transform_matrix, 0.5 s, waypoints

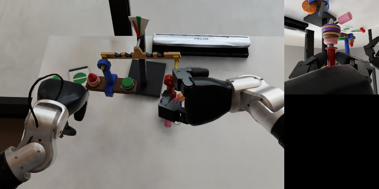R 322 -65 163, 67 56 -49, -63 78 2, 14, tips -12 67 124, -12 90 121, -48 37 56. L 284 132 100, -21 -8 -97, 93 -32 -17, 22, tips 22 70 121, 25 99 126, 51 42 48. Camera -3 -26 708, 50 2 -87, -2 -100 -4
right matrix: -0.387 -0.630 0.674 0.322 -0.293 0.777 0.557 -0.065 -0.874 0.018 -0.485 0.163; gripper: 0.014; thumb: -0.012 0.067 0.124; index: -0.012 0.090 0.121; middle: -0.048 0.037 0.056
left matrix: 0.295 0.932 -0.209 0.284 0.945 -0.318 -0.081 0.132 -0.142 -0.173 -0.975 0.100; gripper: 0.022; thumb: 0.022 0.070 0.121; index: 0.025 0.099 0.126; middle: 0.051 0.042 0.048

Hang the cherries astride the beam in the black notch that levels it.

right matrix: -0.380 -0.613 0.693 0.327 -0.288 0.790 0.541 -0.070 -0.879 0.006 -0.477 0.166; gripper: 0.000
left matrix: 0.417 0.906 0.073 0.307 0.877 -0.422 0.230 0.169 0.239 -0.031 -0.970 0.086; gripper: 0.029; thumb: 0.021 0.071 0.121; index: 0.024 0.099 0.126; middle: 0.051 0.043 0.048
